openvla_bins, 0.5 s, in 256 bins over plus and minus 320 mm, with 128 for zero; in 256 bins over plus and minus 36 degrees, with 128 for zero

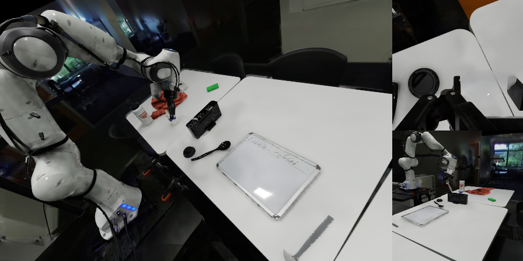R -147 -90 918, -10 79 61, -27 -61 75, 57. Camera 703, -39 -66 -64

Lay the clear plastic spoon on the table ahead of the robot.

127 127 127 129 127 128 49
